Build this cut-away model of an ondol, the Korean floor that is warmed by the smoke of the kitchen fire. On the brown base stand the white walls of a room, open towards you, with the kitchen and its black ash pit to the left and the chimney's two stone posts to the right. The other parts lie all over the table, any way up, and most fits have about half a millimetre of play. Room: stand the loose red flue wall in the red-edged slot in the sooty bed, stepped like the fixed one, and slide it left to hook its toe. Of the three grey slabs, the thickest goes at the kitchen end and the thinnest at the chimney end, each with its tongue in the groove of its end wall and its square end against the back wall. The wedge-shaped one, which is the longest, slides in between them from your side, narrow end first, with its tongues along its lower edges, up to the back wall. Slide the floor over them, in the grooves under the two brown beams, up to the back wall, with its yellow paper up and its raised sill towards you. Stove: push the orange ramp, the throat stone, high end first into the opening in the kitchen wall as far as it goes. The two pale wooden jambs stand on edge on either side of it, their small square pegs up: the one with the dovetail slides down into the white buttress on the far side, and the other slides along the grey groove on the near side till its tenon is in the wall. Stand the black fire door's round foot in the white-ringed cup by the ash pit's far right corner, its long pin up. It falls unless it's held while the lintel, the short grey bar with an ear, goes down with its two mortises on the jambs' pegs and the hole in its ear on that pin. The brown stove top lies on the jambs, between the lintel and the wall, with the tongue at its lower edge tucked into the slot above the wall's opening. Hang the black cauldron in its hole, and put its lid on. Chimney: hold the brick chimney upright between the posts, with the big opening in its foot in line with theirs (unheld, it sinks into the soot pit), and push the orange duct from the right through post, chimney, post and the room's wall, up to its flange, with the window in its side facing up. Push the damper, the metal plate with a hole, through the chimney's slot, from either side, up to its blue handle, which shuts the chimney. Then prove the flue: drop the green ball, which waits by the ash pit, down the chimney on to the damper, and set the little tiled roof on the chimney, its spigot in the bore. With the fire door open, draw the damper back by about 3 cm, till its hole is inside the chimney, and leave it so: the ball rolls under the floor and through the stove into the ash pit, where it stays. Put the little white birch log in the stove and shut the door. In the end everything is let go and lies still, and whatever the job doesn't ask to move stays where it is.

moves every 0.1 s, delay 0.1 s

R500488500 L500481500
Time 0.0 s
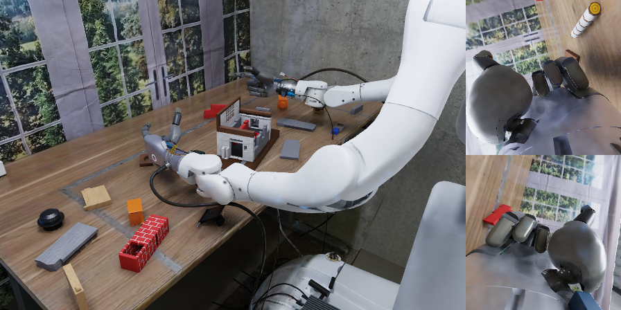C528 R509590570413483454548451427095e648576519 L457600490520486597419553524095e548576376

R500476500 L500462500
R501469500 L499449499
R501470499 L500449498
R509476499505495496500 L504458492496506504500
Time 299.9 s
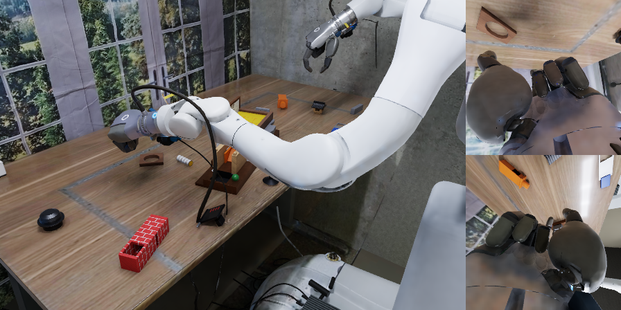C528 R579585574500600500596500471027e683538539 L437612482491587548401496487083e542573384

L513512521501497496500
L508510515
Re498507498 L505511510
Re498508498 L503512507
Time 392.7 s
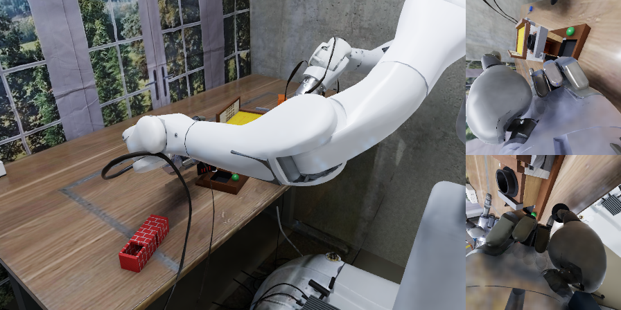C528 R531611465472588539581500559009e627563531 L483597466578494562479591535070e528551360

R467458516500500504493
R462466522500501503493
R460470523
R461477521
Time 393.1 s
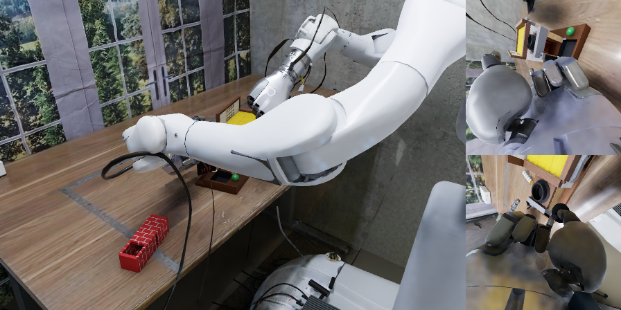C528 R518597472469587538581503559009e618557533 L483597466578494562479591535070e528551360

R467484518500501502493
R474489514
R482493511
R487502507
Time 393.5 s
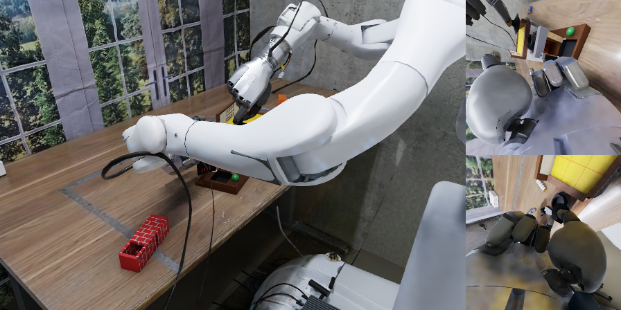C528 R507592478468586539581504559009e612551534 L483597466578494562479591535070e528551360

R492509504
R495512504
R496510502
R496509502500500501493
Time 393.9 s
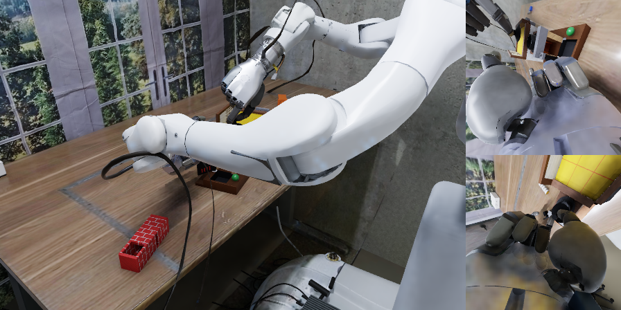C528 R504595479468586539581504558009e610551534 L483597466578494562479591535070e528551360

R496508501
R498509501
R498509502
R498508501
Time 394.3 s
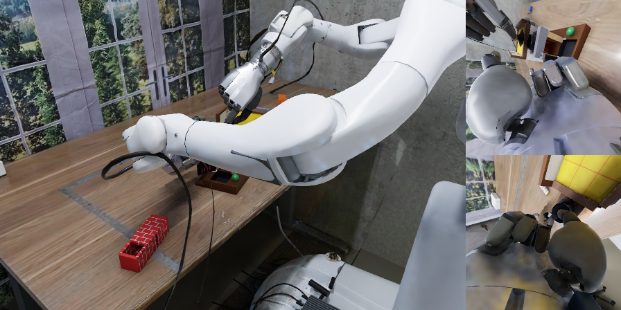C528 R503597480466586539581505558009e610551533 L483597466578494562479591535070e528551360

R499506500
R501503499
R501502499
R501502499
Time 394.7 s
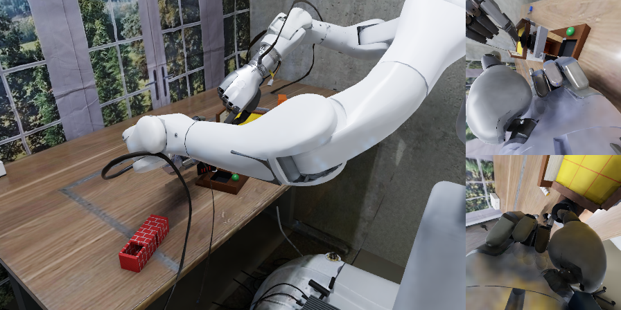C528 R503598480467586538581505559009e610551533 L483597466578494562479591535070e528551360

R501502500
R501502500
R501502499
R501502499
R501502500
R501502500
R501502500
R501502500
R501502499
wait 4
R499503500499499501494
R498505500498497501494
R500508502
R500508504
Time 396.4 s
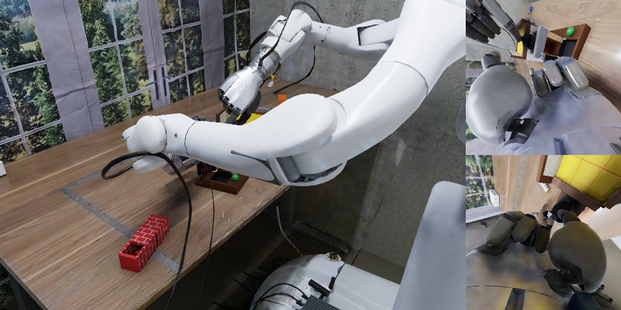C528 R502600479465586536579507561009e611552533 L483597466578494562479591535070e528551360

R500507502
R501508501
R501506501
R500503502
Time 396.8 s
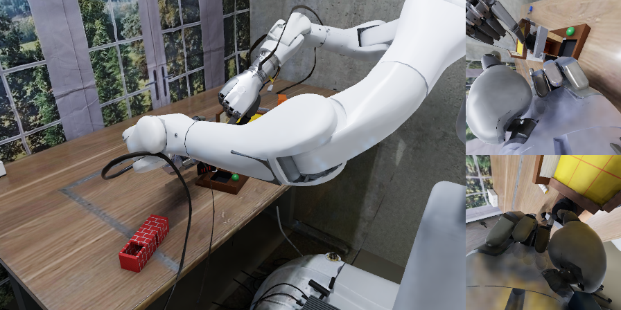C528 R502602479465586536579507561009e611552533 L483597466578494562479591535070e528551360

R500501502
R500501502
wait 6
R500501500
R501502499
R501501499499500500522
R501501499499499499522
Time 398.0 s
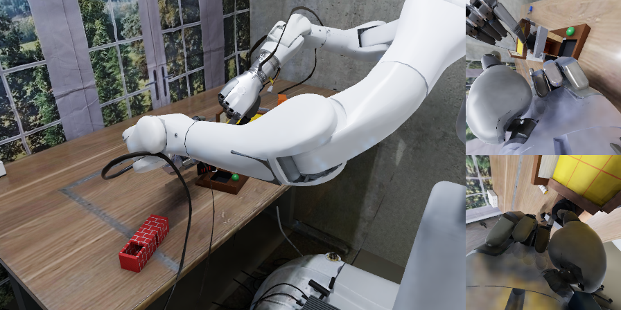C528 R502602480465586536579507561012e611552533 L483597466578494562479591535070e528551360

R501501499500499499514
hold
R500498498
R500498498
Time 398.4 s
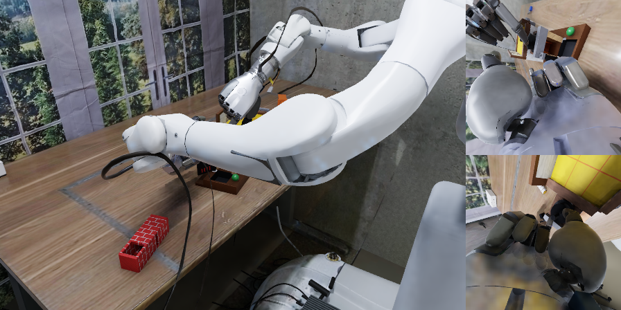C528 R503603480465587535579507561026e611552533 L483597466578494562479591535070e528551360

R500498499
R500498498
R500498498
R500498498
R500498498
R500498498
R500499498
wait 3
R501497499 L497502493495505505500
R502494498 L494504486491509510500
R503490496 L490501484490510513500
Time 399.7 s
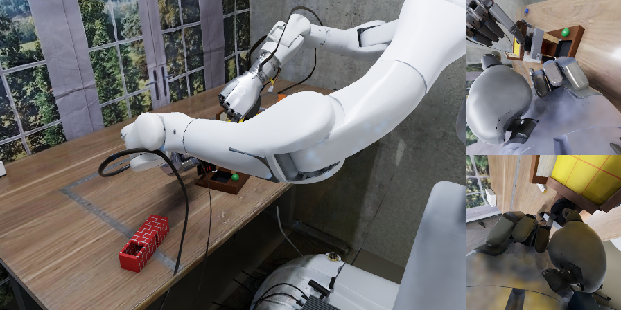C528 R503602479465587535579507561026e611552533 L483599463582503557475592531070e526549361

R504487496 L491500484491510513500
R505482494 L492500484490511513500
R506479494 L492499485490511513500
R511478508501505501500 L493498488492510511500
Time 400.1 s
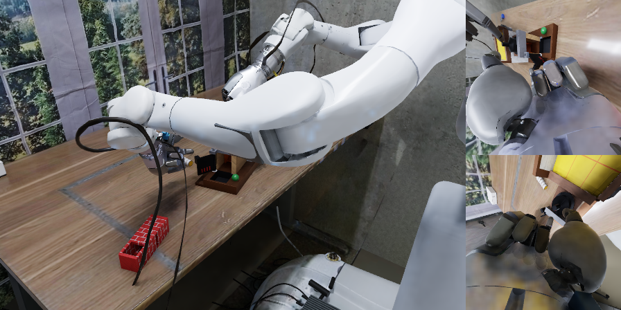C528 R506596475466587535579506562026e612552534 L479600456587526542462590522070e523543361

R516479521503509501500 L494498489493509509500
R517483524503510501500 L496499490494507508500
R517491525502508501500 L495499491494507508500
R516498531501507500500 L496500490493507508500
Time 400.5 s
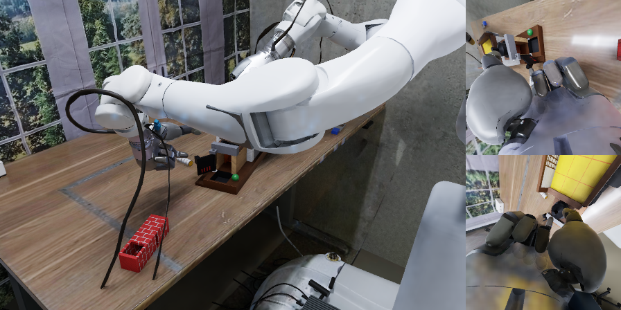C528 R512589484469585542585505552026e618552537 L477601451587540529454587518070e520539362

R517502536501507500500 L496499490494507508500
R510501523501504500500 L497498494496505505500
R510502522501503500500 L497499494496505505500
R513503528501504500500 L496500491494506507500
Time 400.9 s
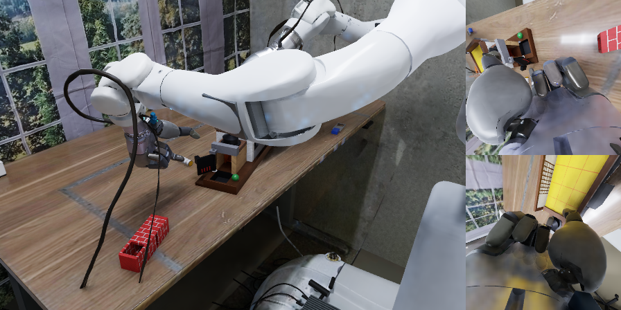C528 R517589494471584545588505547026e626551541 L475601448585549520448584516070e519537362

R516505537502506499500 L496500490494507508500
R510503522501504500500 L497498494496505505500e496489498
R509503522500503500500 L498499494496505505495e496488499
R513504528500504500500 L496500490494506507495
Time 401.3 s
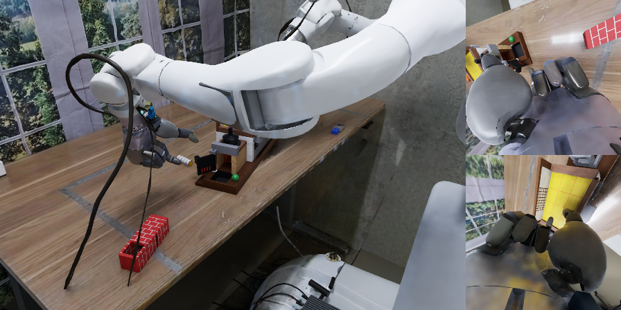C528 R521590504474584548590504543026e634549544 L474601444581557509442580514070e518534361

R516506538502506500500 L495500489493507508500
R510504523501503500500 L497499494496505505500
R509505523501503500505 L497499494496505505500
R512505529501504500505 L496500490494506507500
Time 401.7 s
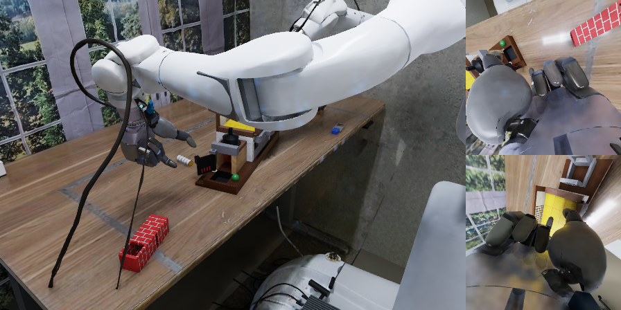C528 R526592515476583550592504538029e641547547 L472602441576565498436576513068e517531361

R516507538502505499500 L496500489494507508500
R510504524501503500500 L498499494496505505500
R510505524501504500500 L498500493496505504500
R512506529501504500500 L497500491494506506500
